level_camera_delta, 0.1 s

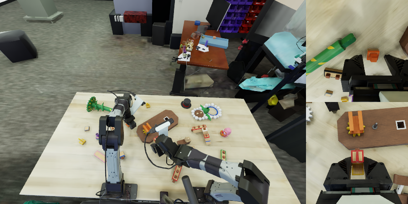R 44 784 311, -33 74 58, 86 -2 51, 31. L -162 844 474, -1 100 -1, 69 0 -73, 61. Camera 865, 2 78 63, 100 -2 0

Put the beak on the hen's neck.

R498486501503500504469 L501501501500500500501
